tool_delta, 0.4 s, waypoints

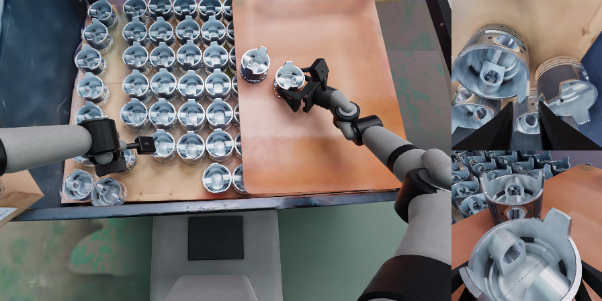R 194 687 366, -73 37 57, 62 3 78, 81. L -292 696 127, -25 96 -13, 30 -5 -95, 24. Camera 810, 2 97 23, 100 -2 0

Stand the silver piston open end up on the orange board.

R498496503500500500488 L503499506501500501501
